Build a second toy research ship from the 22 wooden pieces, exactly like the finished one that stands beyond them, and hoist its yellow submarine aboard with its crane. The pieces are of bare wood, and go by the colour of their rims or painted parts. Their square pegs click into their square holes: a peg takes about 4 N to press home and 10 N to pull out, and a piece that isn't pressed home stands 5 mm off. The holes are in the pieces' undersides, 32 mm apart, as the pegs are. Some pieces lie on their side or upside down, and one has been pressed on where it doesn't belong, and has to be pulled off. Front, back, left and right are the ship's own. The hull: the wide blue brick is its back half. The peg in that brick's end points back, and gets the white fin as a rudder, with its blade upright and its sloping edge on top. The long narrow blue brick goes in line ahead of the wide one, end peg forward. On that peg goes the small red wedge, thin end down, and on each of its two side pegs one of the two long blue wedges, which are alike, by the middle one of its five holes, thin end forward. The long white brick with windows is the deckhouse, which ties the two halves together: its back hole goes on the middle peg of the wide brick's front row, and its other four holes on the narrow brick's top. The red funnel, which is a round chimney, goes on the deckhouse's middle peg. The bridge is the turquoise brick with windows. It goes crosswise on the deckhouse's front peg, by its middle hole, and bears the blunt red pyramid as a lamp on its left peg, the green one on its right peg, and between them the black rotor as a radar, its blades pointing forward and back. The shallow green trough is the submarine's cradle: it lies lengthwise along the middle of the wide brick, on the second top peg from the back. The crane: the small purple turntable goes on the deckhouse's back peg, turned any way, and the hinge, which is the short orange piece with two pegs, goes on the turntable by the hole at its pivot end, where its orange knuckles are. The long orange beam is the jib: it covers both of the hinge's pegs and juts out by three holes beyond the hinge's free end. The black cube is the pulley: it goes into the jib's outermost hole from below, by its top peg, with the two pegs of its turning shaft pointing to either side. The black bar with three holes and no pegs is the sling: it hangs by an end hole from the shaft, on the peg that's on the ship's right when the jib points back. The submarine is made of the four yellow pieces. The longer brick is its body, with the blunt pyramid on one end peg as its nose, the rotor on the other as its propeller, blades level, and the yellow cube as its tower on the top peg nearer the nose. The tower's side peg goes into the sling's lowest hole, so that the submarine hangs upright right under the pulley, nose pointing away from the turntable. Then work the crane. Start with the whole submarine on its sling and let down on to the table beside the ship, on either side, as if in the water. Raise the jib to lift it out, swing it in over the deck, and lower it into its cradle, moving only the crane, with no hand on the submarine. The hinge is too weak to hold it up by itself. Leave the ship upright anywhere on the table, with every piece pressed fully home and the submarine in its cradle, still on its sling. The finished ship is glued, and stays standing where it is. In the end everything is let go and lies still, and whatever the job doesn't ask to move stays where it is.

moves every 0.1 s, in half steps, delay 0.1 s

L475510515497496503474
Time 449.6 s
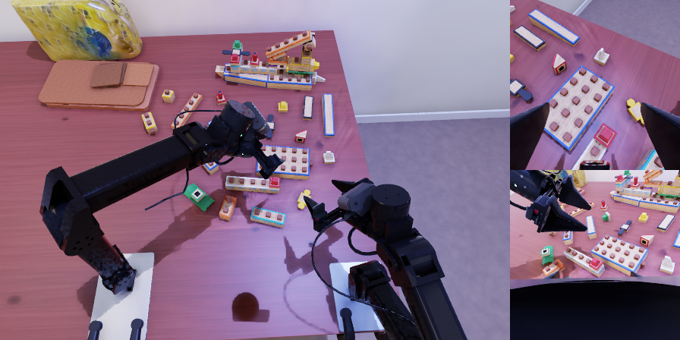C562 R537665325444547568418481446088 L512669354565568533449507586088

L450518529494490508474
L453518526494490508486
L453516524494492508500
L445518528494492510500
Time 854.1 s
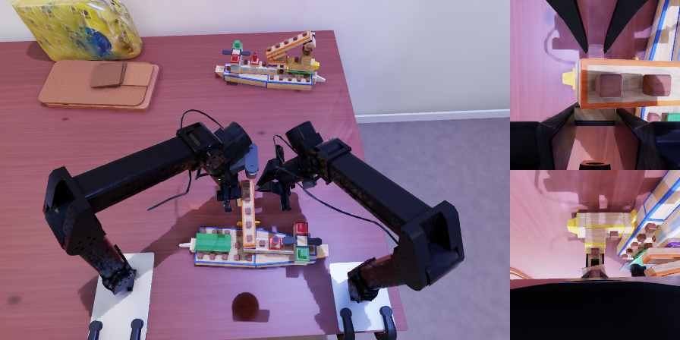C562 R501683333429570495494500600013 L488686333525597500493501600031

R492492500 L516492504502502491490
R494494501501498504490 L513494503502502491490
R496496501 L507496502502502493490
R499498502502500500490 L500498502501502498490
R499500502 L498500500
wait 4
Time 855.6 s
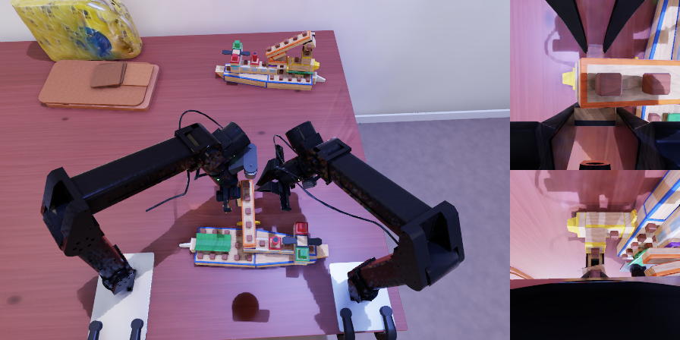C562 R501683333429570495494500600013 L488686333526596501494501600033

L500500500500500500516
hold
hold
hold
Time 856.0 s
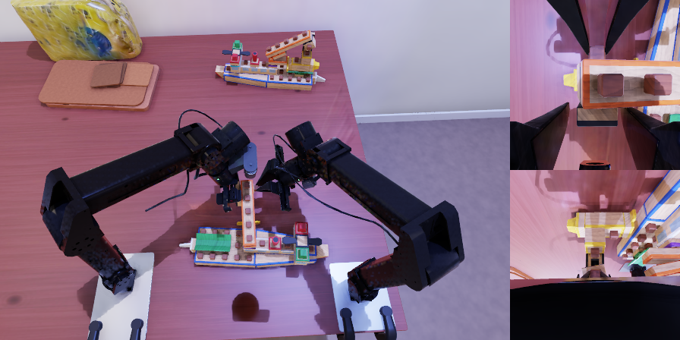C562 R501683333429570496493500600013 L488686333527596501494501600049

hold
L491474498
L485450498499498502500
L459452502500488500500
L433474503498478500500
L427488504499474502500
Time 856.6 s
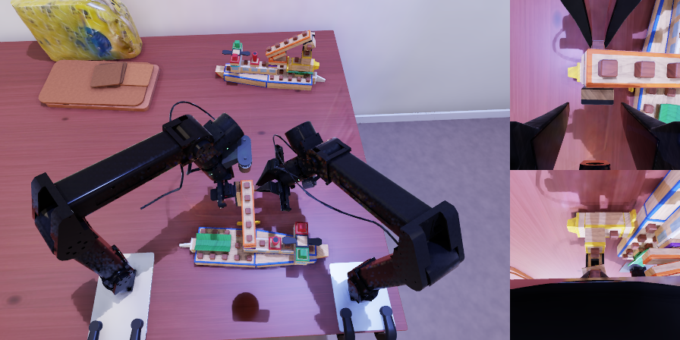C562 R501683333429570496493500600013 L482678333527596503487501599049

L429496506499474502500
L427500506498476500500
L421502508498474500500
L452500504500484500500
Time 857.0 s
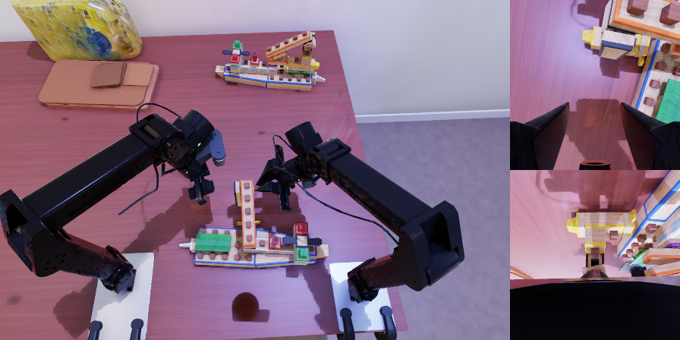C562 R501683333429570496493500600013 L467678334525597507471501596049

R500504500 L451500502500484500500
R502508500 L437502504500482500500
R502512500 L429500506500478500500
R502510500 L453500502498486500500
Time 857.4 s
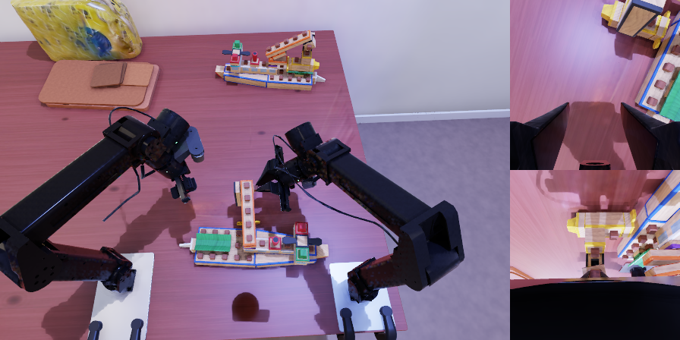C562 R501684333429570496493499600013 L456677335524596510459500591049

R502510500 L463502501498490500500
R502508500 L463502501498490500500
R502508500 L463500501500490500500
R502508500 L471500499500492500500
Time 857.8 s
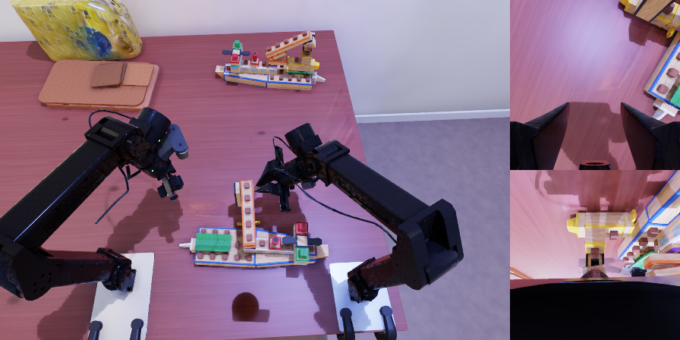C562 R501685333429570496493499600013 L449677336523597512452500588049

R502506500 L477502498500494500500
R502506500 L481502499500496498500
R502504500 L484500500500496498500
R502504500 L485500500498496499500
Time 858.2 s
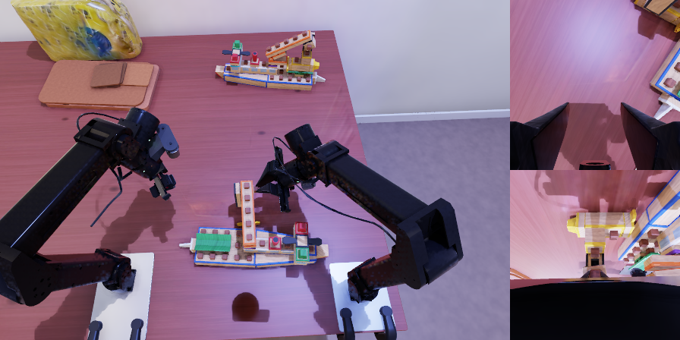C562 R501686333429570496493499600013 L445677336522597513449500586049

R502504500 L487502497498496499500
R502506500 L487500497500496498500
R502506500 L491500498
R502504500
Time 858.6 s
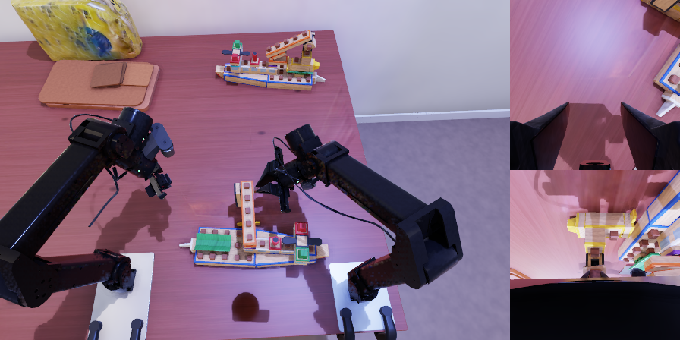C562 R501686333429570496493499600013 L442677337522597514447500585049

R502504500
R502504500
R502504500
R502504500
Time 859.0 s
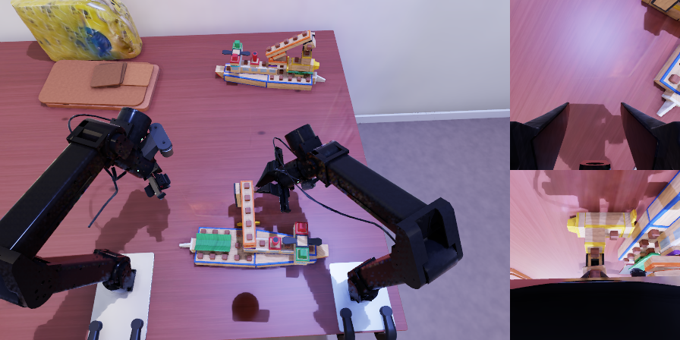C562 R501686333429570496493499600013 L442678336522597513447501585049

R502504500
R502504500
R502504500
hold
R502502500498500500521
R502502500500500500521
R502500500500500500515
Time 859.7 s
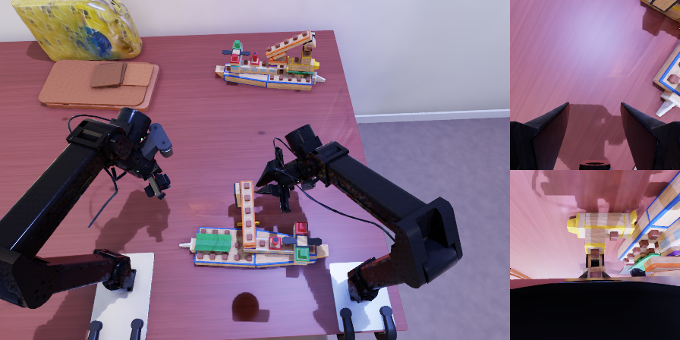C562 R501687333429571496494500600031 L442678336523596513447501585049

R498494500
R498494500
R498494500
R498494500
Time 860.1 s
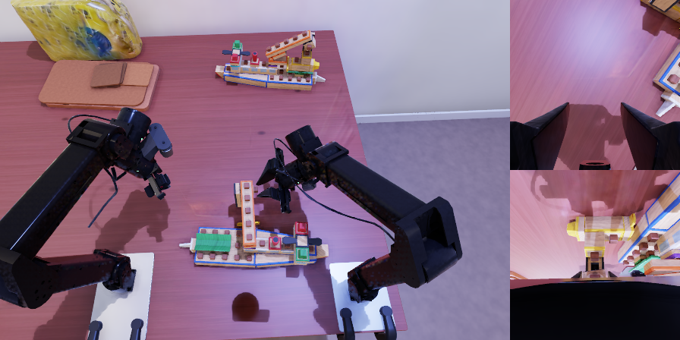C562 R501687333429571496494500600032 L442678336523596513447501585049

R515476500
R533458502502498500500
R531464498510486491500
R516480492516474483500
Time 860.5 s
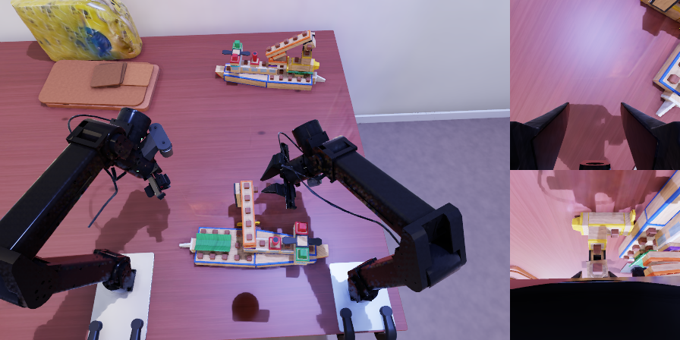C562 R505680335430571497492496600032 L442678336523596513447501585049

R509492487519468479500
R507494488519468479500
R505492488521468478529
R503492489521468478529
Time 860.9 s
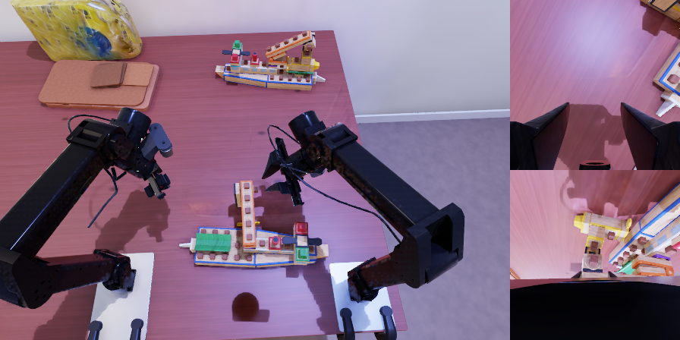C562 R506677333440579493471486595046 L442678336523596513447501585049

R499490488521468478515
R499492488521470478500
R499490488523470478500
R499490490523470476500
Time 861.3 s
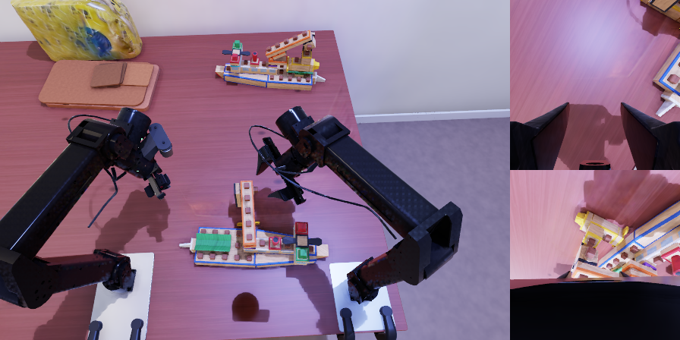C562 R505674330451587494451477584061 L442678336523596513447501585049

R498490490523470476500
R499492490521470476500
R500492492521468478500
R500490492523468478500
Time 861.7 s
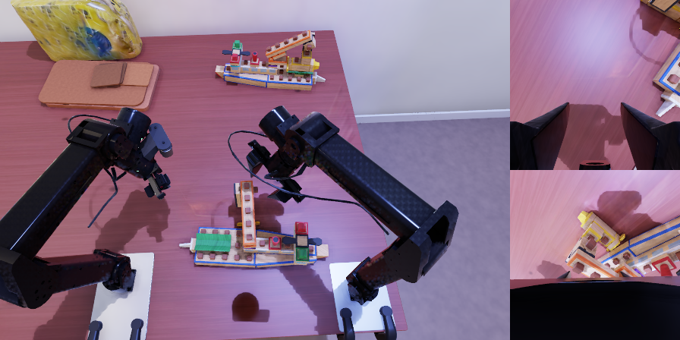C562 R503671328463593498432474568061 L442678336523596513447501585049

R498492490523470478500
R498492490523470476500
R496496491523470476500
R498496492525470477500
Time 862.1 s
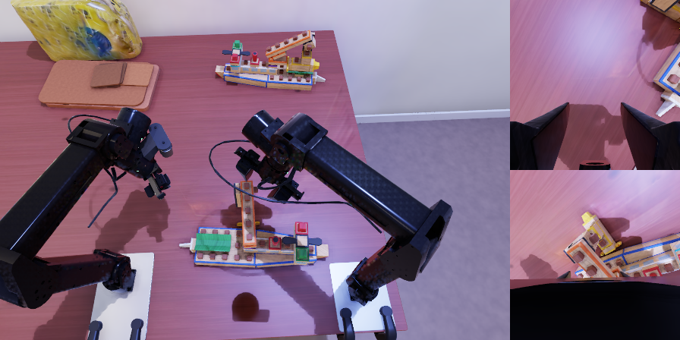C562 R501668326474597505417475550061 L442678336523596513447501585049

R496498491525470477500
R494498491525470477500
R494500491523470478500
R494502491523470478500
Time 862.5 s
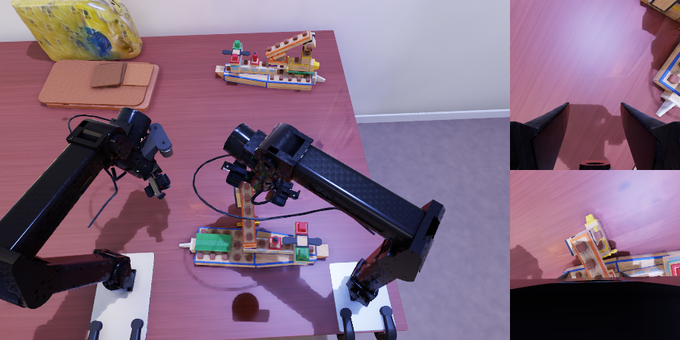C562 R499668323484598515406480528061 L442678336523596513447501585049

R494502491525470477500
R492502492525470477500
R492502494525470477500
R493504498525470477500
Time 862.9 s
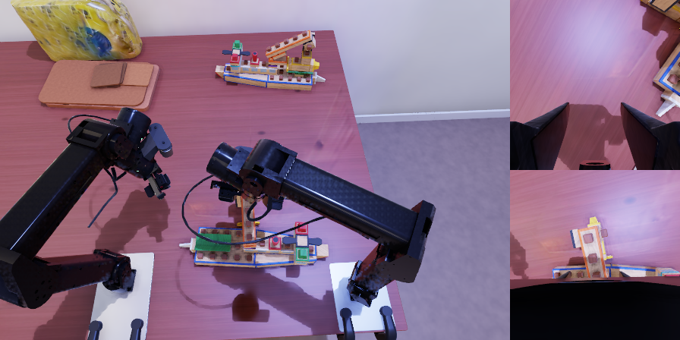C562 R497668320492596527401490506061 L442678336523596513447501585049

R497510505518480483500
R501514510514488488500
R501516512511492493500
R499516511509492496500
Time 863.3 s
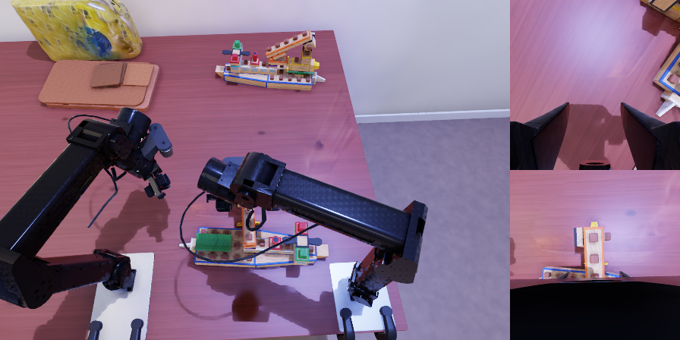C562 R496670320496594533400498495061 L442678336523596513447501585049

R499510511507494496500
R498504509506498499500
R500500506
R501500504
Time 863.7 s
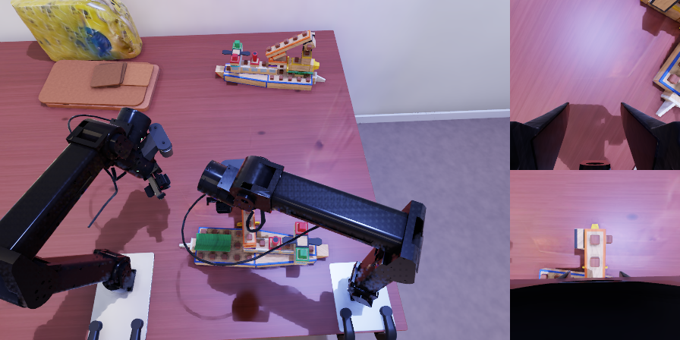C562 R496671321496594535400498493061 L442678336523596513447501585049

R501500504
R501500506
R501500504
hold
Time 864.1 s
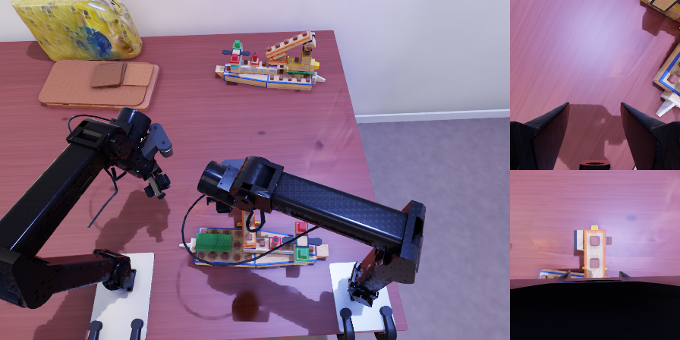C562 R496671321496593536400499493061 L442678336523596513447501585049

hold
hold
hold
R500516508
R499530513
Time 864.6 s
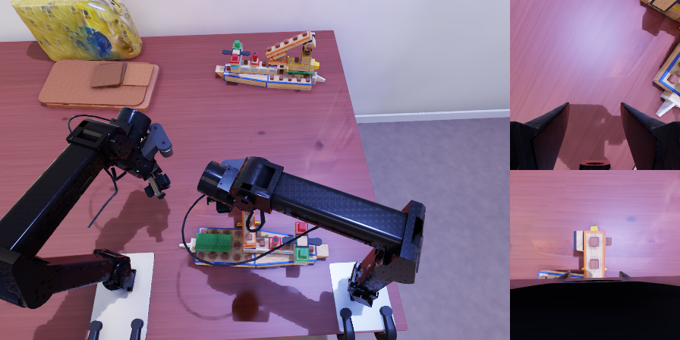C562 R496672321497593536400499493061 L442678336523596513447501585049

R497528513
R497522511
R497522511
R498520509
